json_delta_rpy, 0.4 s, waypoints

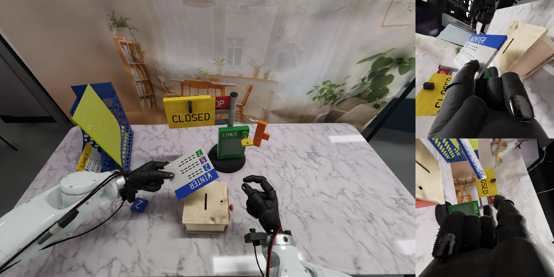R 350 -119 242, 59 46 66, -80 28 52, 23, tips 19 -122 196, 20 -155 195, -3 -121 122, 12 -123 89, 27 -118 103. L 401 94 215, 14 -96 25, 45 -17 -88, 6, tips -3 133 209, -14 145 195, -22 118 121, -8 119 114, 8 117 107. Camera 90 -12 704, 68 0 -73, 0 -100 0

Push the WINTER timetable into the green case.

{"right": {"position": {"x": 0.1, "y": 0.0, "z": 0.1}, "grip": 0.28, "thumb": {"thumb_x": 0.1, "thumb_y": 0.0, "thumb_z": -0.1}, "index": {"index_x": 0.1, "index_y": 0.2, "index_z": -0.1}}, "left": {"position": {"x": 7.2, "y": -53.5, "z": 43.3}, "rotation": {"roll": -19.0, "pitch": -9.5, "yaw": 19.5}, "grip": 0.00, "thumb": {"thumb_x": -0.1, "thumb_y": -0.1, "thumb_z": 0.1}, "index": {"index_x": -0.1, "index_y": 0.2, "index_z": 0.1}}}
